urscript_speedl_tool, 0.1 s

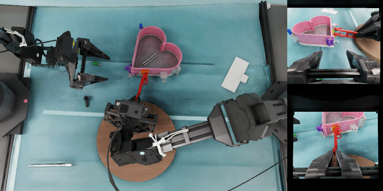R 9 767 207, 20 47 86, 97 1 -23, 6. L -88 747 300, 96 28 -6, -6 1 -100, 64. Camera 815, 4 96 27, 100 -4 0

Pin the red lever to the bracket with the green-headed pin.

speedl(in_tool([0.000, 0.000, 0.000, 0.00, 0.00, 0.00]), a=5) # right
rq_move(255) # right
speedl(in_tool([0.000, 0.000, 0.000, 0.00, 0.00, 0.00]), a=5) # left
rq_move(0) # left
